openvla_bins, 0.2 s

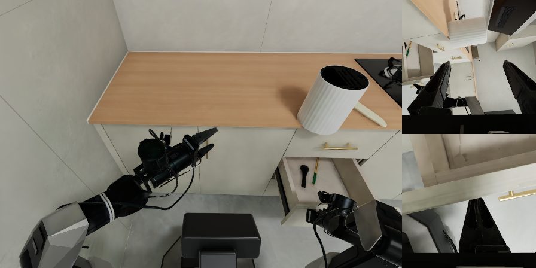R 464 332 805, 14 20 97, 97 19 -18, 0. L 30 15 552, 79 -46 40, 7 -58 -81, 74. Camera 753, -1 -66 -75

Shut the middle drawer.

129 117 137 136 130 127 0 128 128 128 128 128 128 180
